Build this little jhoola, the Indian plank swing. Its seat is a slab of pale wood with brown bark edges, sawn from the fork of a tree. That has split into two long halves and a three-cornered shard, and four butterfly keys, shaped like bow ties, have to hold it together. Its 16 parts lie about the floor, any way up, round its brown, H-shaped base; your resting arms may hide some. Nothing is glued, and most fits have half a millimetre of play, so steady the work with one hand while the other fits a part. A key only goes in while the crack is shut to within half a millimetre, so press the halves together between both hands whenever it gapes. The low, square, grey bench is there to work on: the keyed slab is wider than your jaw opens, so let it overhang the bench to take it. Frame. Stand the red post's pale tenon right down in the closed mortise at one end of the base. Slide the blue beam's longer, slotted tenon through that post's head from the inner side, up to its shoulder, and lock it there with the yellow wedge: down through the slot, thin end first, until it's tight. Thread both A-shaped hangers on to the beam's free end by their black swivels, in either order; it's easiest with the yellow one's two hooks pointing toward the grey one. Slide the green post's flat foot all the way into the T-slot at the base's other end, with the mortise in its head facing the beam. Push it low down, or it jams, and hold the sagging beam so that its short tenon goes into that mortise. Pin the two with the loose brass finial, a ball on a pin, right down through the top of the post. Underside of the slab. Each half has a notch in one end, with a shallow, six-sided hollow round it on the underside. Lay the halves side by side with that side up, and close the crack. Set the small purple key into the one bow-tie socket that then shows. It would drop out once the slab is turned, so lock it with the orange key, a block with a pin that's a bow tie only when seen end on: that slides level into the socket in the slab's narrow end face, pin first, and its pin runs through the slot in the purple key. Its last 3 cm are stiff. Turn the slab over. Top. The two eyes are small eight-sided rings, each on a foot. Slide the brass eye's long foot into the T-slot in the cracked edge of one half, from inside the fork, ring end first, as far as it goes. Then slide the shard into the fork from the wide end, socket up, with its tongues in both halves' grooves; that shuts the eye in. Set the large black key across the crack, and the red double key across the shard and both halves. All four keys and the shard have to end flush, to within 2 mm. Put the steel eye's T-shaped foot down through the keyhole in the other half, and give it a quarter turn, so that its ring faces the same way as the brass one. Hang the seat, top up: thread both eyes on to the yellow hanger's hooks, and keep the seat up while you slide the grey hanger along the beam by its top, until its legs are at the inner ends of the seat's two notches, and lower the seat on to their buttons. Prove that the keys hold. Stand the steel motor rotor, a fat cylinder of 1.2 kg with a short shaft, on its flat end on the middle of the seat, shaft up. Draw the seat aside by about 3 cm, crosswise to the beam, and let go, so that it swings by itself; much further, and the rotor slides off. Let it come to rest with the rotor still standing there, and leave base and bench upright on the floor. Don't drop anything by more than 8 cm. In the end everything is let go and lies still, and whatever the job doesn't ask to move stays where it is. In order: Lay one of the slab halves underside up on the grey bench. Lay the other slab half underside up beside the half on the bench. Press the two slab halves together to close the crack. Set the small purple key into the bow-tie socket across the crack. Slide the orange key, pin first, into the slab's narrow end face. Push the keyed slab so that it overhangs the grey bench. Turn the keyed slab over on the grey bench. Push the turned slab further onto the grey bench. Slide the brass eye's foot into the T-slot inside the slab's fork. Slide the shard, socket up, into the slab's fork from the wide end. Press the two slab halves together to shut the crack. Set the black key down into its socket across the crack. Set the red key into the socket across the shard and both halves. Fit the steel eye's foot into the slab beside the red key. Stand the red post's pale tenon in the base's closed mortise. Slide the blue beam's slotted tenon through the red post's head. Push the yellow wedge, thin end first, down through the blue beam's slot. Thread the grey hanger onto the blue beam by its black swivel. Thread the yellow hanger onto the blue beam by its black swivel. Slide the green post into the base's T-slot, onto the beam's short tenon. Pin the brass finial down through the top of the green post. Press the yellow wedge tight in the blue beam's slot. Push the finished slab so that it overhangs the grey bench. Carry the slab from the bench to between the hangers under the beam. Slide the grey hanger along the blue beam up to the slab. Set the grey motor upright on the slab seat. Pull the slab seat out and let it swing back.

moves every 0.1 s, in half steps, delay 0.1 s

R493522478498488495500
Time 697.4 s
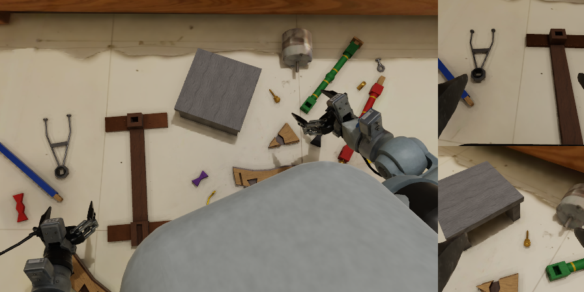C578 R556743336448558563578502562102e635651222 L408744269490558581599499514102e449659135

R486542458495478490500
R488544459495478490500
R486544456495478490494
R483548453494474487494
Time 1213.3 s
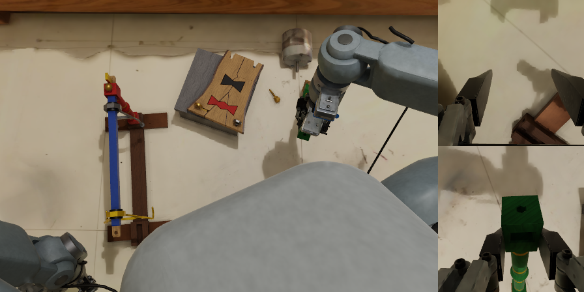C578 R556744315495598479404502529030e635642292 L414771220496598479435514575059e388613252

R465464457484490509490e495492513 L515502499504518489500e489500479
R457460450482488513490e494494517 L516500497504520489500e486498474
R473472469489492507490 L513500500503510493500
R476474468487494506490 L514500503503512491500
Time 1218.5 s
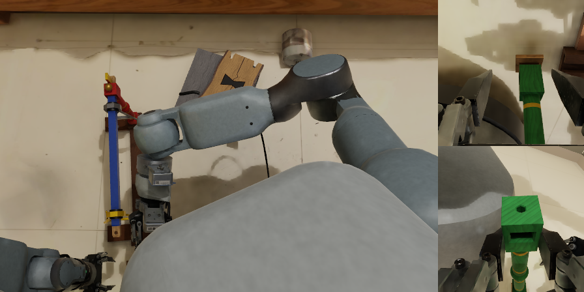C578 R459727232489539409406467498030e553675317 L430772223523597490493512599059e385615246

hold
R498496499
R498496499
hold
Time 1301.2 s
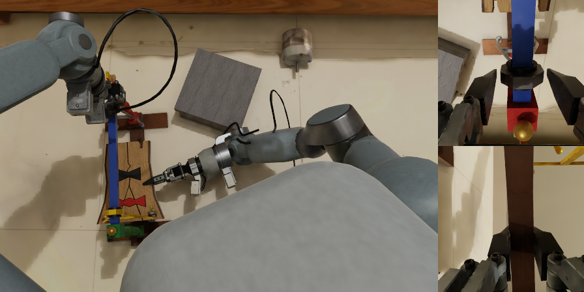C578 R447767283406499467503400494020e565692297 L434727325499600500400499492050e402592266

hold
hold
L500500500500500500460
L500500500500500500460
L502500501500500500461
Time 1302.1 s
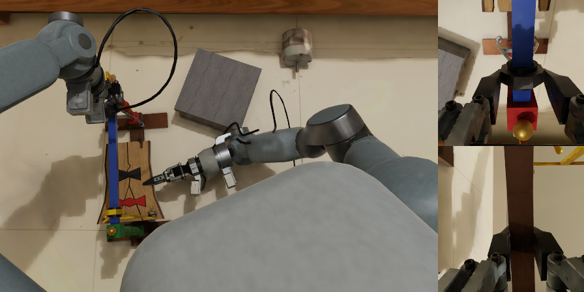C578 R447767283406499467503400494020e565692297 L435727326500600500400500492040e402591266

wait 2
L503500480
L505500459
L505500446
L504500448e496474482
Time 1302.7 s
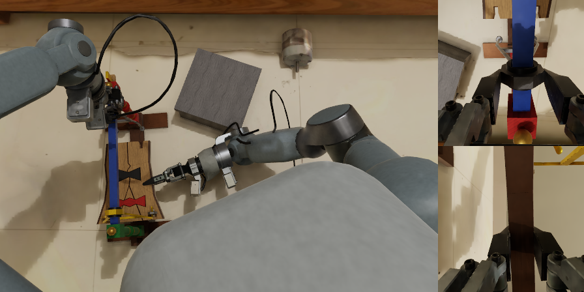C578 R447767283406499467503400494020e565692297 L435727321500600501400500491040e401590264

L504500467e507474494
L500500470
L502500471
L503500475
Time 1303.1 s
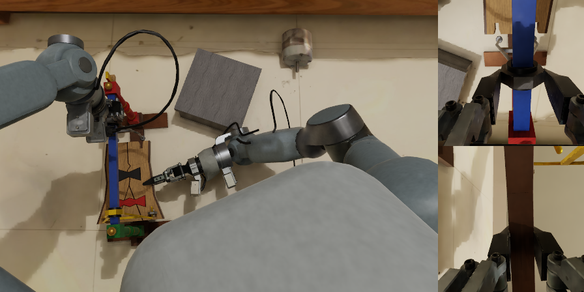C578 R447767283406499467503400494020e565692297 L436727315500600501400500492040e401586262

L503500482e507482498
L500500483e511480500
L499500478
L501500481
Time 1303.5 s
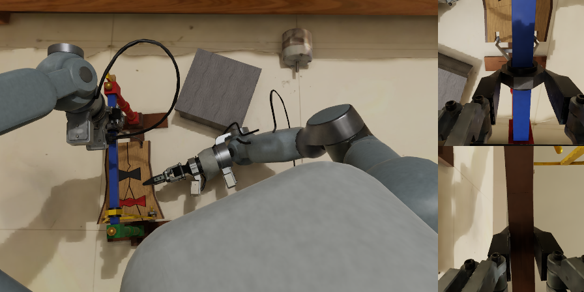C578 R447767283406499467503400494020e565692297 L436727311500600501400500492040e402584261

L501500485
L500500487
L501500485e509484499
L500500487e510482502
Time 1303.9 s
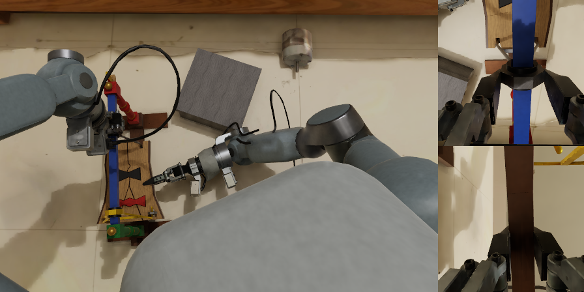C578 R447767283406499467503400494020e565692297 L436727308500600501400500492040e401583260

L500500489
L500500496
hold
hold
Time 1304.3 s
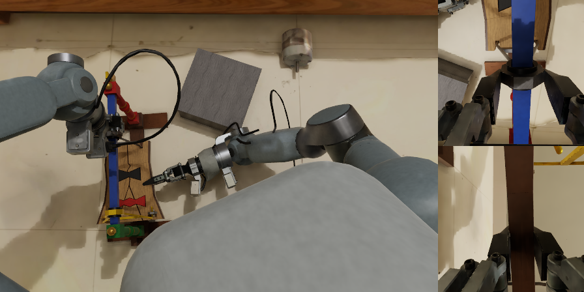C578 R447768283406499467503400494020e565692297 L436727307500600500400500492040e403581260

hold
R501502498498500499490
R501504498496500500490 L501500498
R498506499494502500490 L501500498
R498506499494502500490 L499500497
R498504499492500499490 L499500497
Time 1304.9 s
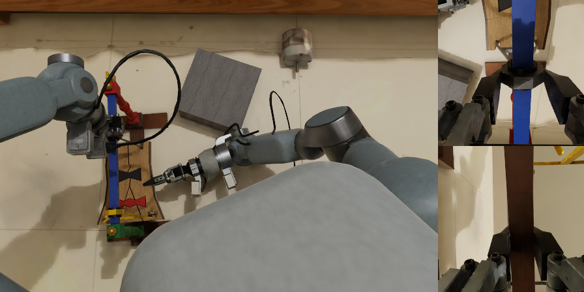C578 R447768282406498467503400497020e564692296 L436727307500600500400500492040e403581261

R498506499492500499490 L499500497e511488504
R498504499 Le511488504
hold
hold
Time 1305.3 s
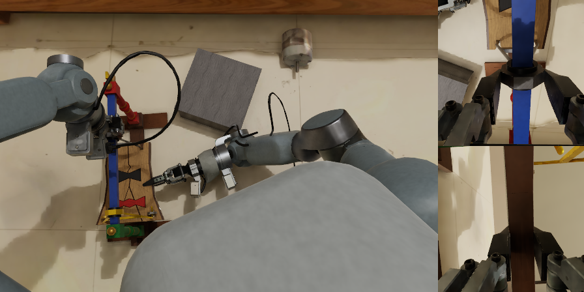C578 R447769282406497467503400501020e563693295 L436727306500600500400500492040e404580261

hold
R500502500500500500526
R500502500500500500526
R522502504500500500522
